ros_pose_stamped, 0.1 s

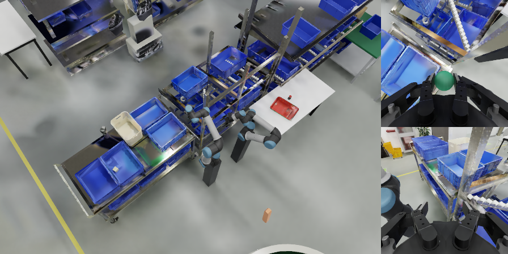R 208 26 922, 41 71 -57, 87 -50 0, 72. L 457 314 1113, 19 -23 -95, -82 -58 -2, 37. Camera -705 1328 3835, 34 -30 -89, -65 -76 1
right_pose: {position: {x: 0.2085, y: 0.0262, z: 0.9217}, orientation: {x: -0.768, y: -0.444, z: -0.400, w: 0.230}}
right_gripper: {position: 0.0720}
left_pose: {position: {x: 0.4570, y: 0.3144, z: 1.1132}, orientation: {x: 0.877, y: -0.457, z: 0.137, w: 0.061}}
left_gripper: {position: 0.0368}

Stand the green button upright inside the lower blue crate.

right_pose: {position: {x: 0.2083, y: 0.0263, z: 0.9218}, orientation: {x: -0.768, y: -0.444, z: -0.400, w: 0.230}}
right_gripper: {position: 0.0719}
left_pose: {position: {x: 0.5912, y: 0.3394, z: 1.0813}, orientation: {x: 0.922, y: -0.356, z: 0.145, w: 0.045}}
left_gripper: {position: 0.0002}
